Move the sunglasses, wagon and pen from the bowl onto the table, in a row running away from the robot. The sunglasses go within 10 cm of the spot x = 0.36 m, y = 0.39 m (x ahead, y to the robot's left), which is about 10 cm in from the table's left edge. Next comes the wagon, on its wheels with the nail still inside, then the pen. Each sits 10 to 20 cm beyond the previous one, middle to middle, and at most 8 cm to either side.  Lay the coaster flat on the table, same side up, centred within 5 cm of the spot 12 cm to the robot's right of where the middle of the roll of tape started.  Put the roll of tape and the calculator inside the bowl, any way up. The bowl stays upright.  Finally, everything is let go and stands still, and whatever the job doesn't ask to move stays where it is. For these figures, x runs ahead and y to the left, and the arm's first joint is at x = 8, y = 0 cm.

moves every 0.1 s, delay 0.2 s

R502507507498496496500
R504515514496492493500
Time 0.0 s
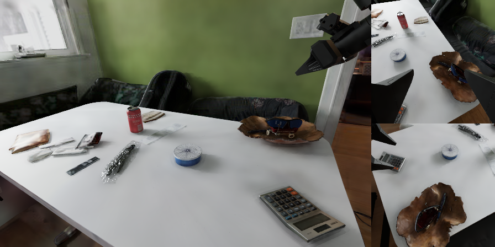C523 R586519383451563560577500563085

R509526524494486487500
R512533531492482483500
R516540537490478480500
R516542539489477479500
R516543540489476478500
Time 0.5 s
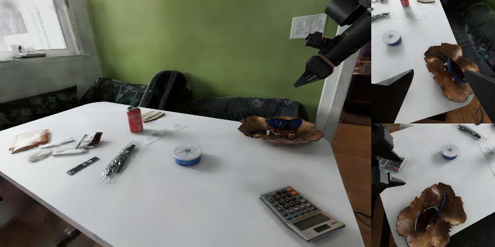C523 R590531394455578543563494578085

R517542540489476478500
R517538537490478480500
R515535533491481482500
R510525525494486487500
R507517517496490491500
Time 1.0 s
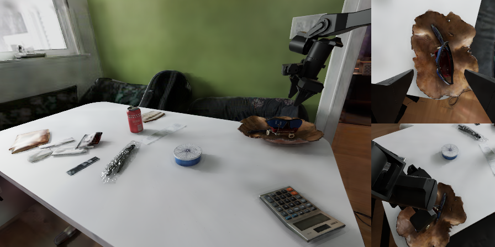C523 R598552412475596510524496597085

R503507508498496496500
R501502503
hold
hold
hold
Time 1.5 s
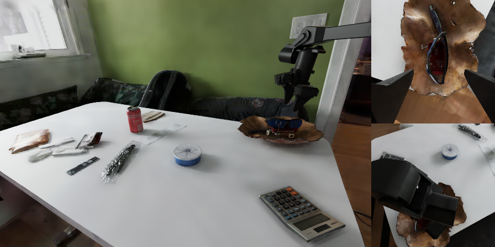C523 R601559418485599502513500599085

hold
R498513501
R497526504
R496537503
R496539503
R497530502
R498521501
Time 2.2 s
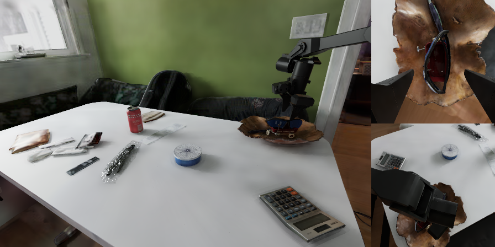C523 R600570419485599502513500599085

R499510500500500500466
R500504500500500500466
R501500501500500500479
hold
hold
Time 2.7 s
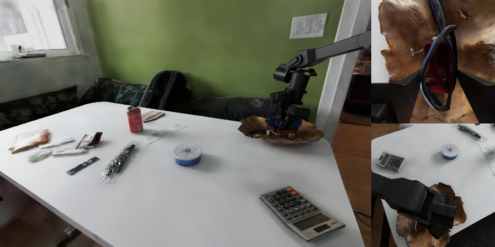C523 R599577419485599501513501599055

hold
R500500500500500500507
R500488499
R500476499
R497464495
R496459491
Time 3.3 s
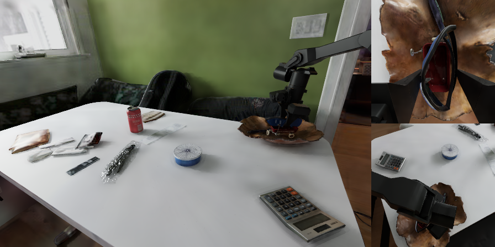C523 R599574419485599502513500599055

R489470478501498500500
R483482467501497500500
R475497453500496500500
R471503444500496500500
R469506439500495500500
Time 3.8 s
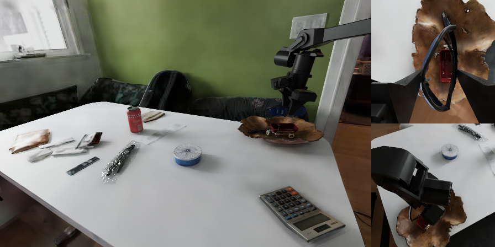C523 R594561409485599501510500599055

R468506438500495501500
R469505438500495501500
R468505438499495500500
R468504438499495500500
R469504439500496500500
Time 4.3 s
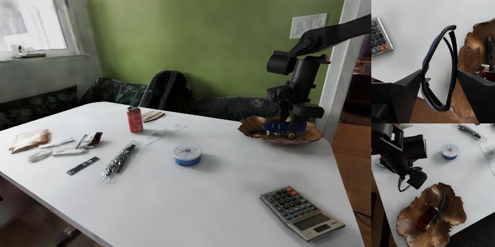C523 R577563378484599500502501600055

R469504438500496500500
R468504438500495501500
R468504438500495501500
R468504438500495501500
R468503439500496500500
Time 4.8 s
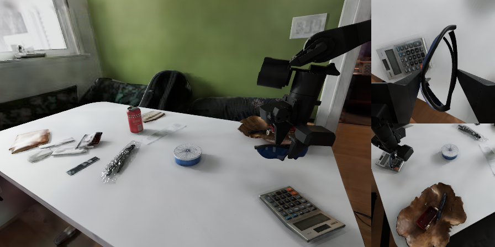C523 R561565347485599498493501600055

R468503438500496500500
R468503438500495500500
R468502439499495501500
R471509448499496501500
R474515456500497501500
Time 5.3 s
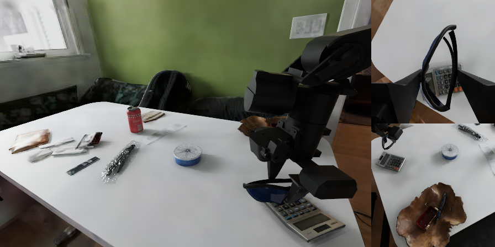C523 R544567317485599497485501599055

R478527471
R480533481
R486537490
R488536493
R493527497
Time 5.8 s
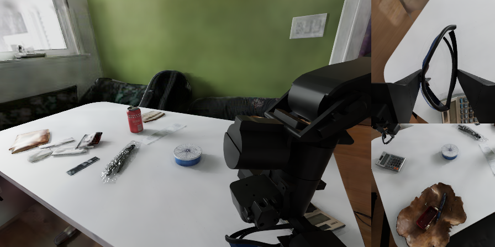C523 R533579300484599496481501598055

R496516499
R498506500500500500519
R499502500500500500519
R500500500500500500512
R500499500
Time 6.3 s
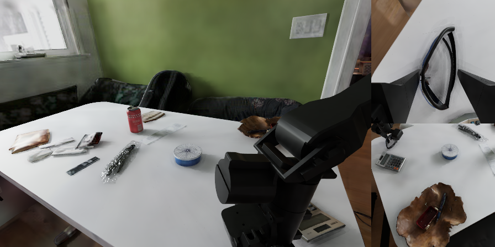C523 R530589299485599496481501598070

hold
hold
hold
R503488502
R507476502
R512458504
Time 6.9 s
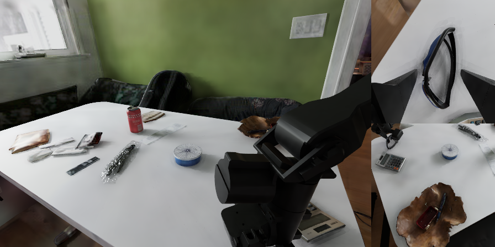C523 R530589299485599496481501598073

R516448506
R520451514
R522461521
R525479537500502502500
R527491547500503503500
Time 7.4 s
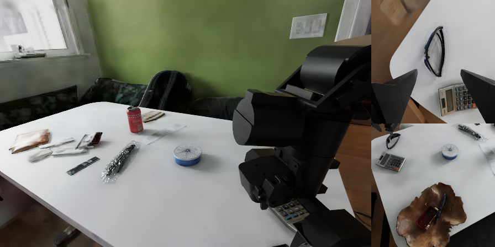C523 R537568303484599496482501598073

R531500557500504503500
R532502561501504503500
R533502562500504503500
R533502563500504502500
R533501563500504503500
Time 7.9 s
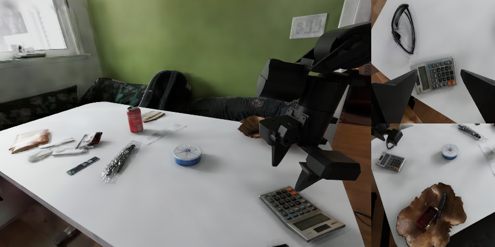C523 R552564329480598498488500599073

R533501562501504503500
R533501562501504503500
R533501562500503503500
R532500562500503503500
R532500562500504503500
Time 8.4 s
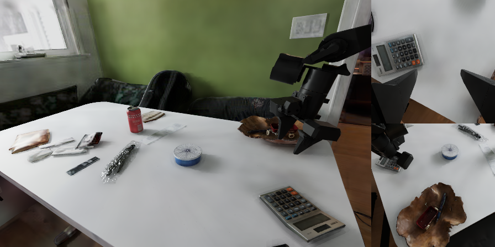C523 R569565360474597499495499600073

R532500562500504503500
R533500561500503503500
R532499562500503503500
R532500563500504503500
R530499559500504503500
